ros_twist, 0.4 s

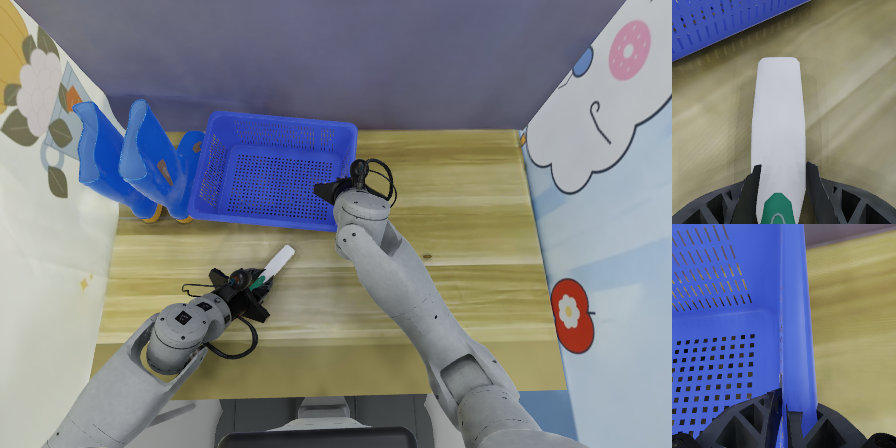R 516 -59 78, 68 4 -73, -12 -98 -17, 2. L 315 120 23, 55 -45 -71, -63 -77 -1, 26. Camera 142 -8 856, 33 -3 -94, -3 -100 2

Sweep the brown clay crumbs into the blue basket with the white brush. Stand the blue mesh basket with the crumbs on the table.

right_twist: {linear: {x: 0.000, y: -0.007, z: 0.031}, angular: {x: 0.00, y: 0.00, z: 0.00}}
right_gripper: {position: 0.000}
left_twist: {linear: {x: -0.004, y: -0.001, z: 0.039}, angular: {x: -0.02, y: 0.01, z: 0.00}}
left_gripper: {position: 0.000}
